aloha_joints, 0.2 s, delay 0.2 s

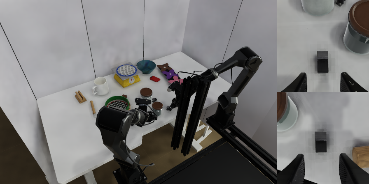R joints 64 79 -37 -30 37 66, 176 -97 63, 40 17 -90, 36 -93 -2, 36. L joints -56 73 -19 -76 -14 66, 196 94 57, 53 -46 -71, -65 -76 0, 35. Camera -393 497 848, 64 -40 -66, -53 -85 0
[-0.983, 1.269, -0.337, -1.330, -0.239, 1.152, 0.35, 1.109, 1.371, -0.643, -0.530, 0.651, 1.145, 0.36]

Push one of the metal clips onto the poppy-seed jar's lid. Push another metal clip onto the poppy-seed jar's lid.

[-0.983, 1.269, -0.337, -1.330, -0.237, 1.152, 0.34, 1.121, 1.383, -0.659, -0.518, 0.672, 1.126, 0.36]
